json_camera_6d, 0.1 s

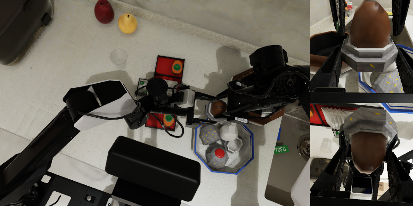R 173 11 609, -47 19 86, -14 95 -29, 50. L 175 23 645, 99 12 -11, -15 95 -28, 64. Camera 781, 1 -28 -96
{"right": {"position": [0.173, 0.011, 0.609], "rotation": [0.872, 0.256, 0.418, -0.142, 0.948, -0.286], "gripper": 0.050}, "left": {"position": [0.175, 0.023, 0.645], "rotation": [-0.072, -0.289, -0.955, -0.145, 0.950, -0.277], "gripper": 0.064}}

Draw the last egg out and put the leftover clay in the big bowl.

{"right": {"position": [0.173, 0.011, 0.609], "rotation": [0.871, 0.256, 0.419, -0.142, 0.948, -0.284], "gripper": 0.044}, "left": {"position": [0.175, 0.023, 0.645], "rotation": [-0.071, -0.291, -0.954, -0.146, 0.949, -0.278], "gripper": 0.050}}
